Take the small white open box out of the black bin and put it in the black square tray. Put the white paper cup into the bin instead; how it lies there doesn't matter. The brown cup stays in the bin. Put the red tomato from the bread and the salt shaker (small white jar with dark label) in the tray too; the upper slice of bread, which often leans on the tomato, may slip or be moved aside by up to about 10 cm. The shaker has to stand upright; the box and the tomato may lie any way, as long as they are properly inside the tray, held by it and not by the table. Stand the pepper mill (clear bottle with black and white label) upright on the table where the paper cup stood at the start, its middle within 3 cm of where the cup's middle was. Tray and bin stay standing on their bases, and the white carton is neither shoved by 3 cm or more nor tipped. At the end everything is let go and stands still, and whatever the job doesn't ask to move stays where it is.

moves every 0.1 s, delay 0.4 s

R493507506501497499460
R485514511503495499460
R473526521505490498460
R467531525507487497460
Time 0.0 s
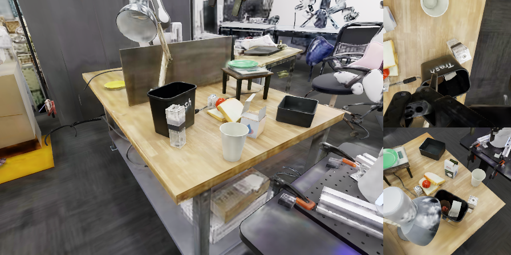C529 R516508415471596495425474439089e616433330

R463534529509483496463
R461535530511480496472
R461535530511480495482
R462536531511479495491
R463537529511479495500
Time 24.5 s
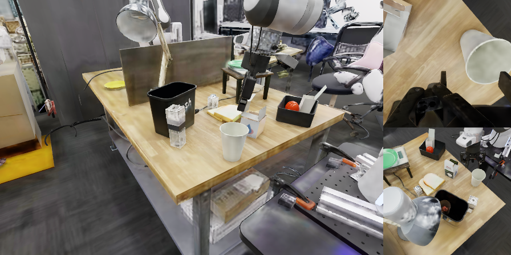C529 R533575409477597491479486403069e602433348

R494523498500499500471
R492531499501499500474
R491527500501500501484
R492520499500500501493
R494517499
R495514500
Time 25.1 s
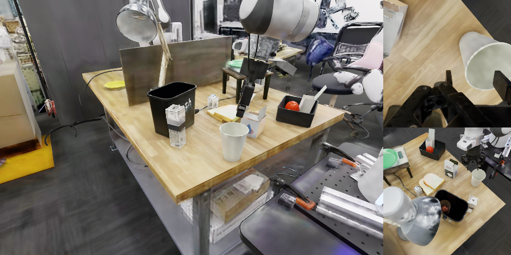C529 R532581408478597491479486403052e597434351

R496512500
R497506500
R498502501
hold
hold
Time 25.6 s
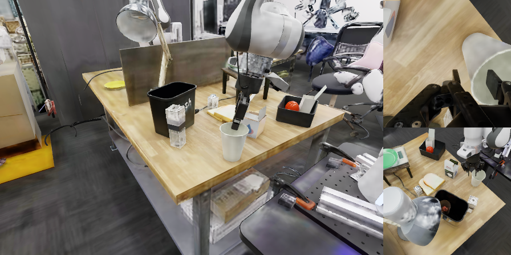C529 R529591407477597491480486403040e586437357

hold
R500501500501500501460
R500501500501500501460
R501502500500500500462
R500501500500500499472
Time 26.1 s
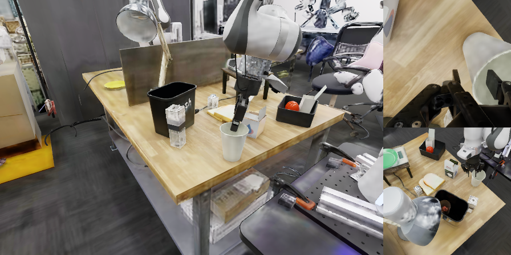C529 R529591407477597491480486403040e585438358

R500501501500500500482
R500501500500500500491
R500501500500500500493
R500501500500500500493
R500501500500500500493
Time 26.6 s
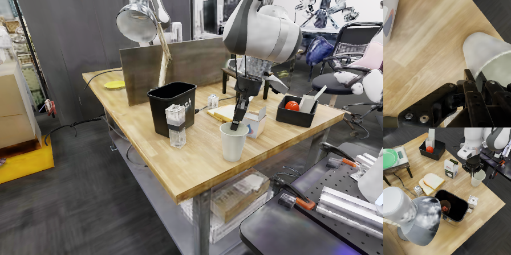C529 R529592407476597492480487403008e585438357

R500488500
R500475500
R498458502499501500493
R497453503499502500493
R494461507500502499493
R493472507500502499493
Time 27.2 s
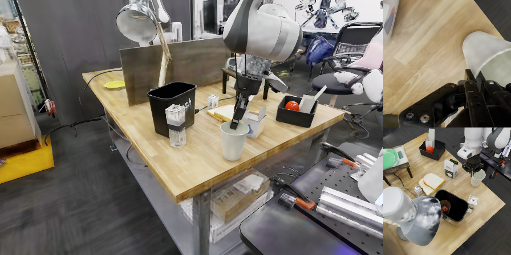C529 R528587408476597492480487403007e588437355

R495488505
R499497502
R502501500
hold
hold
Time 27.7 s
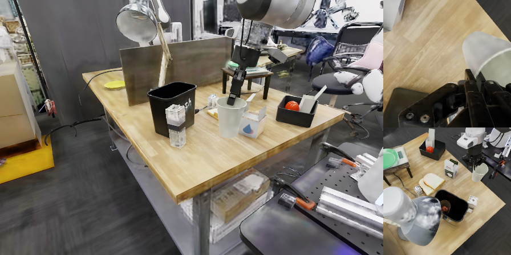C529 R525570410476597493477487404007e602433348

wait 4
R495491504500502501493
R490481509500503502493
R479468517500504502493
R473464523500506501493
R464465529500507500493
R461470532500507500493
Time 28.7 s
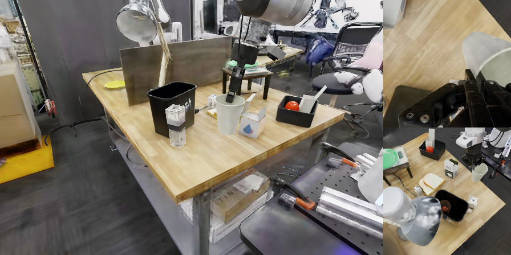C529 R523567412475597493475487404007e601433348

R458473536500507501493
R458473536500507501493
R458476536500507501493
R456478537500507501493
R456490537499506501493
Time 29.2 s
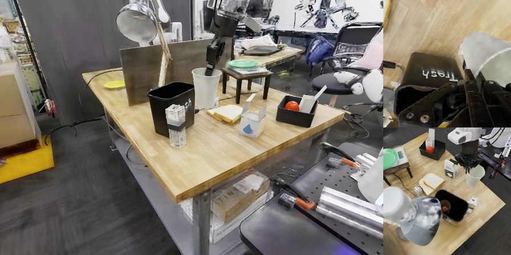C529 R506549426471596498464487408007e597434350

R457498536499505500493
R466519528500504500493
R475534520500503501493
R489551509
R495557504
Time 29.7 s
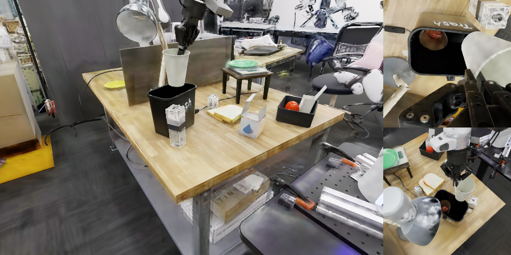C529 R481540447469595502452486413007e581441362

R499553500
R498546500
R498536501
R499532501
R499525501
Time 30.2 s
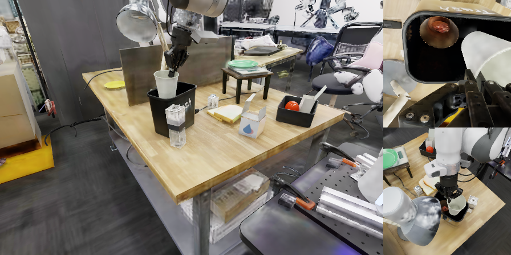C529 R475562452469595503450486415007e569450372

R498521500
R498517500
R499515501
R499512501
R499510501
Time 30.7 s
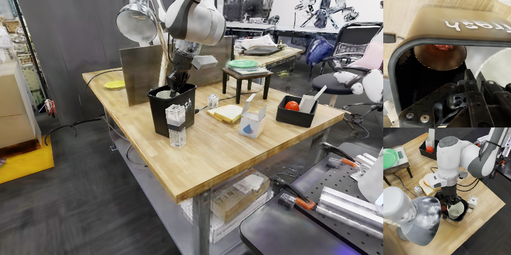C529 R475581452469595503450486415007e563457377

R498506500
R499502501
hold
hold
hold
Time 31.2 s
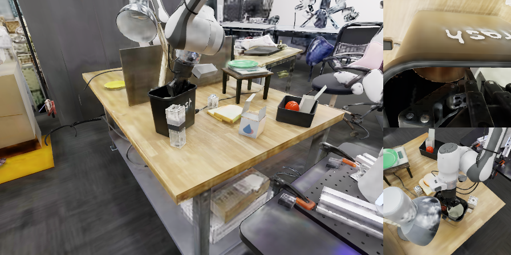C529 R475587452469595503450486415007e562460379

R499499499500500500516
R499499499500500500516
R500488499500500500515
R500477500500500500507
R501463499
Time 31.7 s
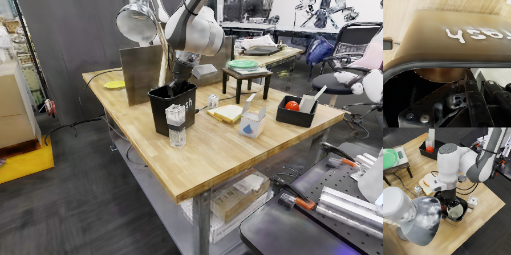C529 R475587452468595503450486415007e562460380

R502458499
R502464499
R503472499
R502489499
R501498499
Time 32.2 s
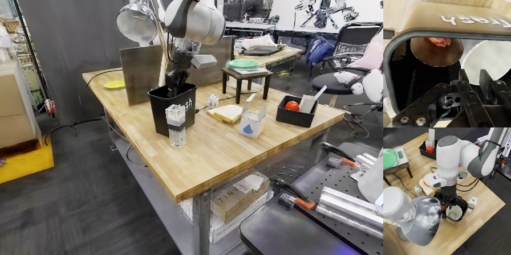C529 R474576453468595503450486414022e564456377

R501503500
hold
hold
hold
hold
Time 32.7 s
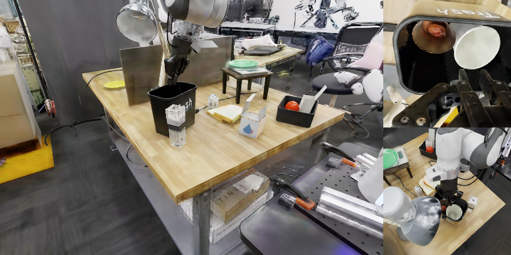C529 R475567452468595503450486415022e568451373

R502499491501500498540
R503498481501500497540
R507495464501499495540
R510494457502498493540
R513493450503499491533
R513493448503499491524
R512500453502499492515
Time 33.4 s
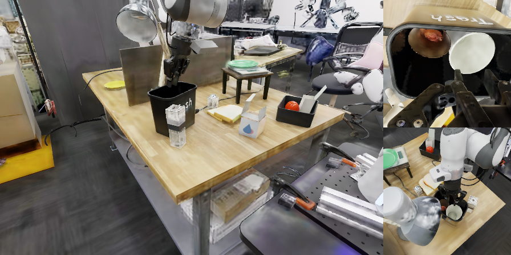C529 R475566447471596503450488414038e569449370

R511506462502499493506
R507515479501499496500
R504519488
R503512498
R500505499
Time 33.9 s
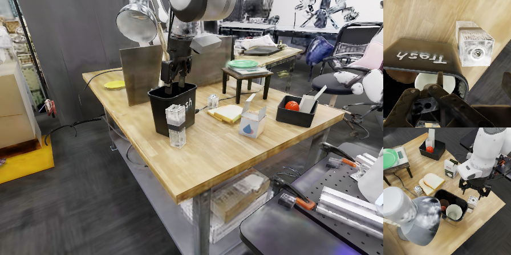C529 R481565422485599507452499412076e575442358

R499498499
hold
hold
hold
hold
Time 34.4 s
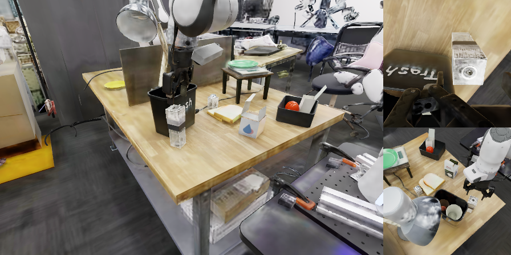C529 R482570417487599508452501412076e573442358

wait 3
R499511502500498501500
R498522503500497501500
R496530505
R495527503
R494519502
R496516503
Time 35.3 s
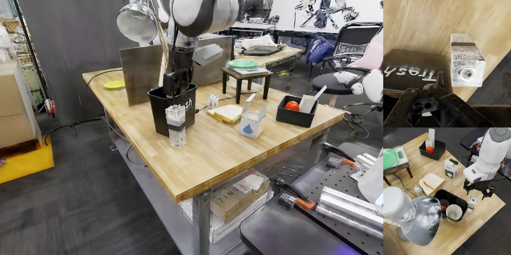C529 R482573417487599507454500411076e573443358

R497514503
R497512502
R497506501
R498502501
hold
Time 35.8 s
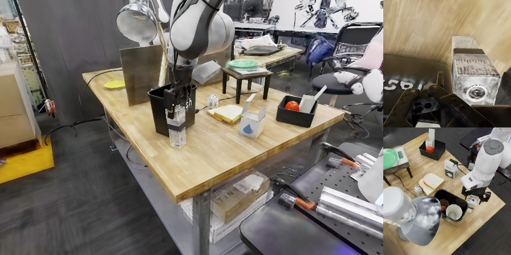C529 R481585418486599507455500411076e566447362

hold
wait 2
R499501501500500500460
R499501501500500500460
R499501501500500500460
R499501500500500500460
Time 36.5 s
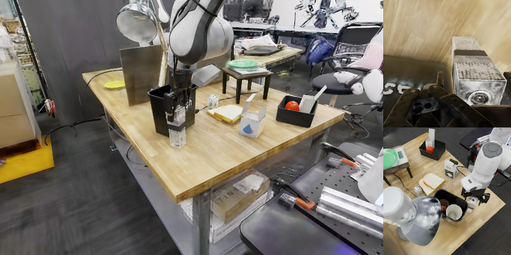C529 R481586418486599507455500411076e564449363

R499501500500500500460
R500501500500500500460
R500501500500500500460
R501488499500500500460
R502475499
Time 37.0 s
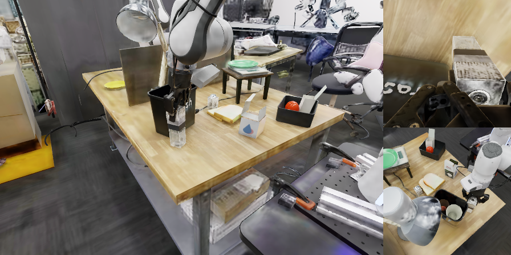C529 R480587418486599507455500411049e564449363

R510468495500503500490
R518472493500506499490
R514489494501504499490
R504497498
hold
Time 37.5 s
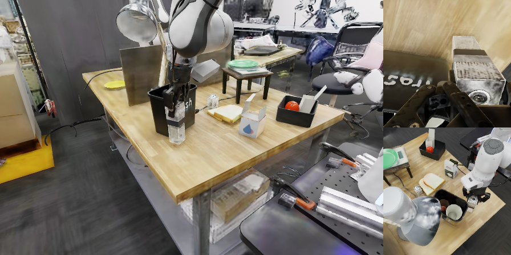C529 R481578418486599506453499412049e568446361

hold
hold
hold
hold
R510494496500504500490
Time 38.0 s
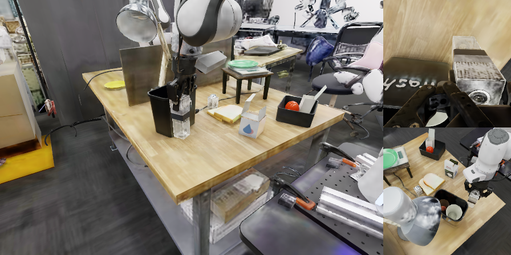C529 R484576416486599507450500413049e573443358

R520489492500509500490
R538489483501516500490
R548493478501520500490
R554499474501523500490
R554499475501525500490
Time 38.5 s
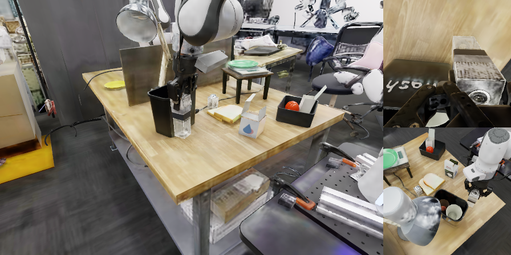C529 R487574416487599508446500416049e575441357

R548503478501521500490
R543506481501517501490
R532512487500513501490
R524516489500509500490
R514518493500505500490
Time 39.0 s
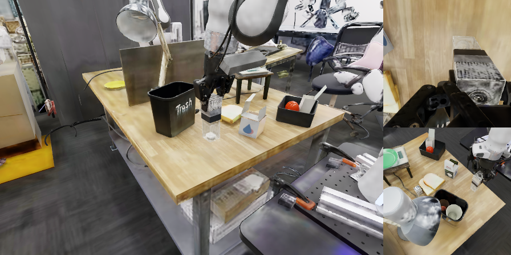C529 R514572403492599513415501447049e594434350

R509519496
R504517499
R501515500
R500512500
R500511500
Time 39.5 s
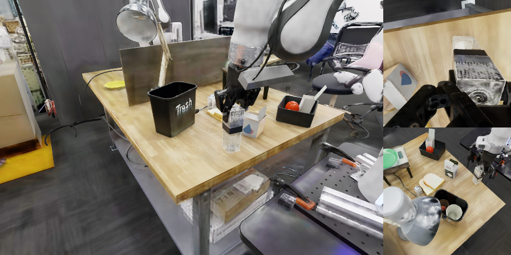C529 R526579398494599514408500460049e600433348

R499506501
R499502501
hold
hold
hold
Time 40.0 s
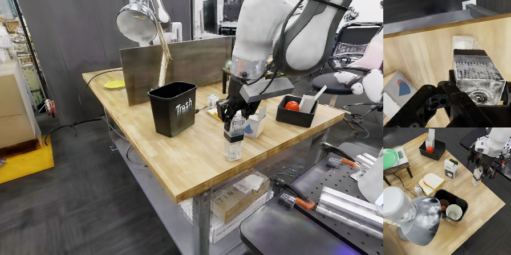C529 R527586398494599514408500460049e594434351

R501499500500501500521
R500499500500501500521
R500499500500500500521
R501499500500500499515
R501500500500500499506
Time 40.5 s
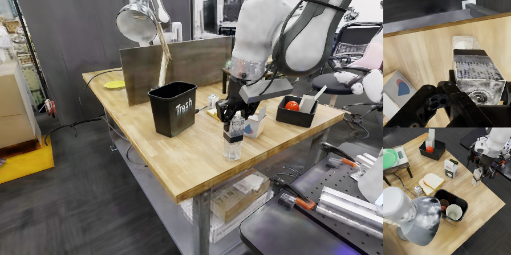C529 R526586398494599514408500461049e593434351

hold
hold
hold
hold
R500488499
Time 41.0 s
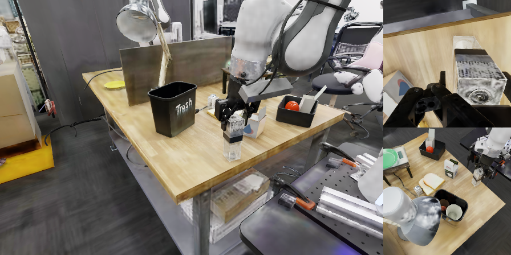C529 R527586398494599514408500461070e594434351

R500475500
R501458502
R501452503
R500465514499499500500
R499482524498498499500
R497503542497498499500
R494511552497497499500
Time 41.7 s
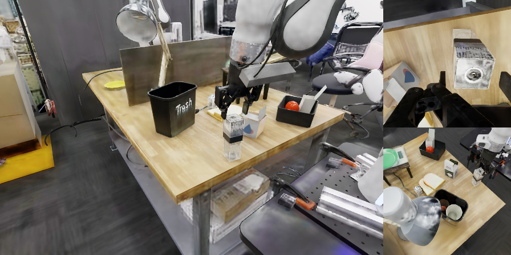C529 R526571400494599515408500461070e603433346

R493515559497496499500
R493515560497497499500
R493513560497497499500
R494513561497496499500
R494513561497496499500
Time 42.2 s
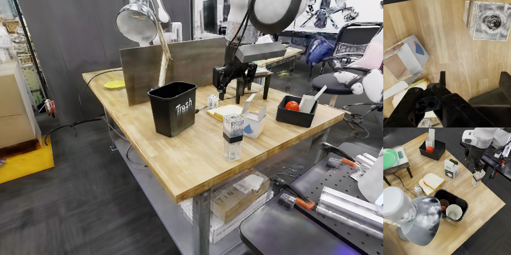C529 R526569419495599512409501458070e601434350

R494514561496496499500
R493514560496496499500
R492514561496496499500
R492513561497496499500
R492513561497497499500
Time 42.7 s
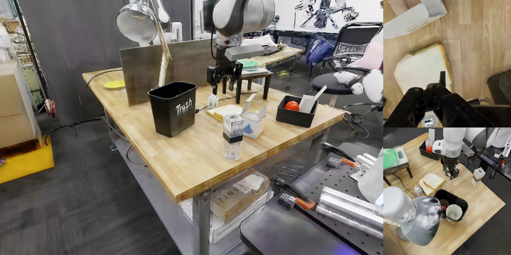C529 R523577454498600507412501452070e578444368

R493512557497497500500
R493511552497497500500
R494508540
R494506531
R495503515
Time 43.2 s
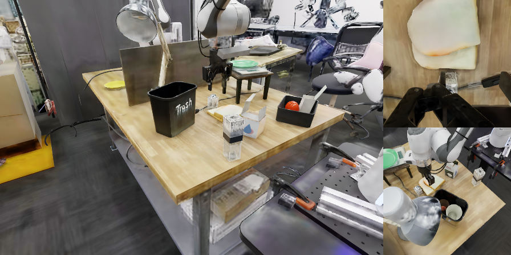C529 R521585485500600502415501447070e567462386

R497500504
R498499498
R498499499
hold
hold
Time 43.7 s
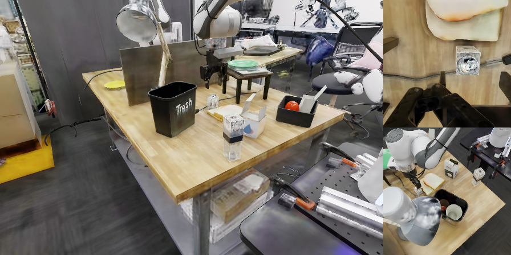C529 R520587499500600500416500446070e565475397

R499512500
R498524500500499500500
R498531501
R498527502
R498518501500499500500
R498516501
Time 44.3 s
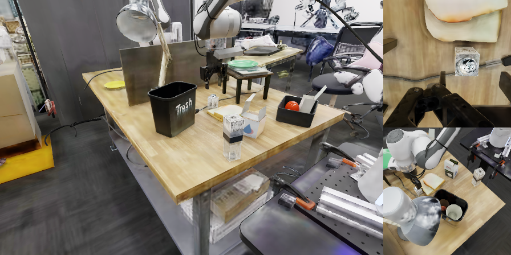C529 R520590498500600500416500445070e565476397

R497514501
R498512502
R499505502
R499501501
hold
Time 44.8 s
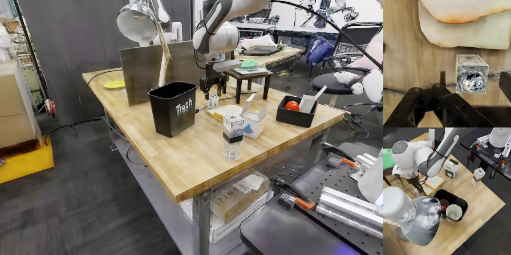C529 R519602498501600500417501445070e563482399

hold
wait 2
R499501500500500501460
R499501500500500500460
R500501500500500500460
R500500501500500500460
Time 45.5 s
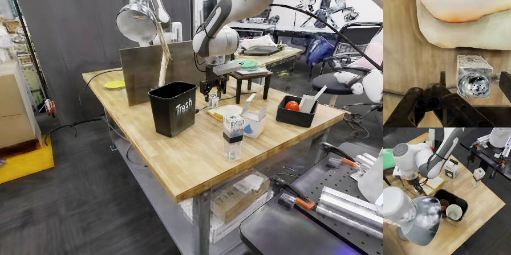C529 R519604498501600500417501445070e562484400

R500500501500500500460
R500501501500500500460
R500501500500499500460
R500501500500499500460
hold
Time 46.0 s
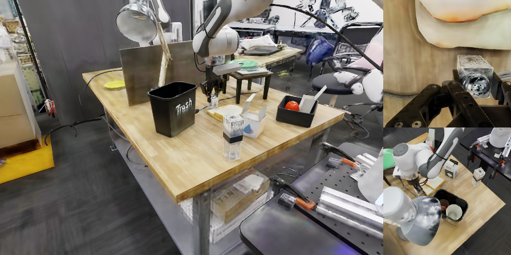C529 R519604498500600500417500445040e563484400

hold
R500489500
R500477500
R501456499
R502446498
R505447497499503499490
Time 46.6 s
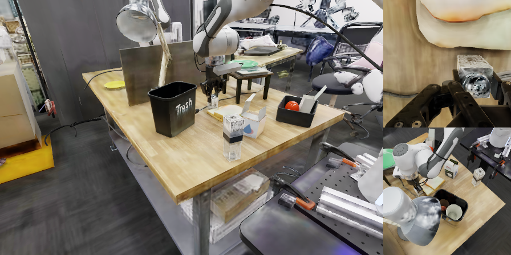C529 R519604499500600500417500444040e563482399

R508453495499506499490
R512465494500505499490
R513472493500504499490
R508488495500503499490
R502497499
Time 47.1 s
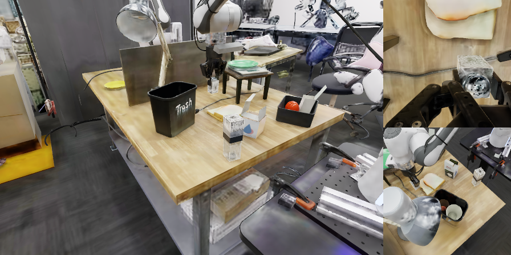C529 R519581498499600499416499446040e566472396

R500502500
hold
hold
hold
hold
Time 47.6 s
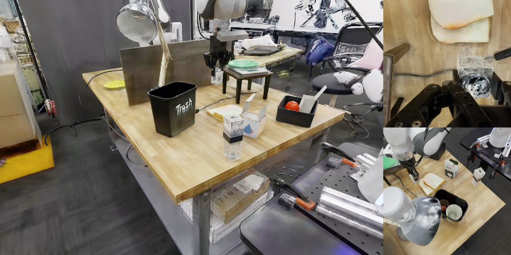C529 R523572496500600499413499451040e569466392

hold
hold
hold
hold
R509492496500502499490
R517484492501505499490
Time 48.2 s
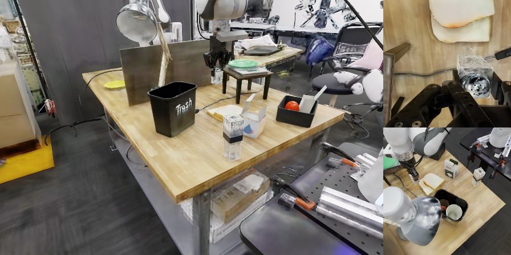C529 R523572497500600499413500451040e570464391

R534484483501508500490
R545490477501510500490
R554498474500512500490
R553497474500512500490
R553496474501513500490
R553496473501514500490
R553496472501513500490
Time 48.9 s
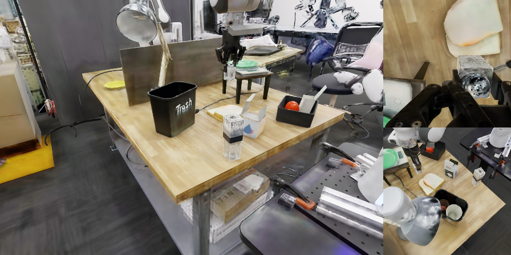C529 R542566488501600499406501466040e577453383

R553495474501513500490
R554495474501513500490
R554496474501513500490
R554496474501512500490
R553496474501512500490
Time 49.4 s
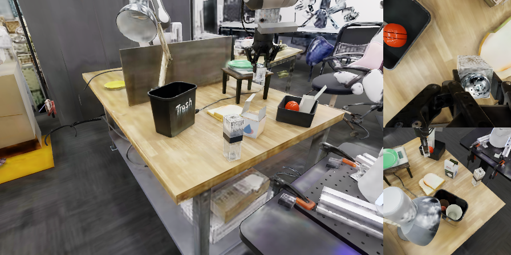C529 R571563475501600499400501492040e591441371

R545506478501510500490
R538517482501508500490
R525539489500507500490
R517551494500507500490
R506554500501504500490
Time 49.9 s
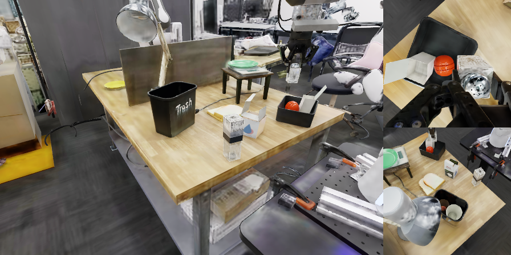C529 R597561463501600499401501513040e604436361

R501548503
R498537503
R500532503
R500525503
R499522502
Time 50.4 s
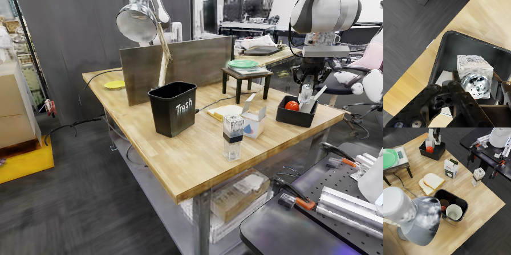C529 R608583457501600499403501524040e600439370

R500518502
R500516502
R500513502
R499511502
R500506502
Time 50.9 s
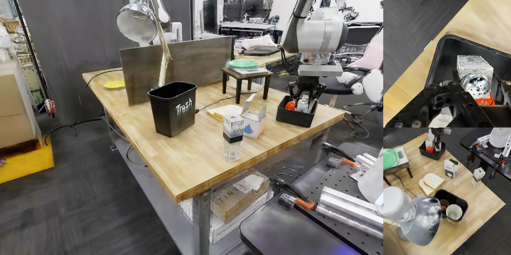C529 R608597457501600499403501524040e593445381

R500503502
hold
hold
hold
R500500500500500500514
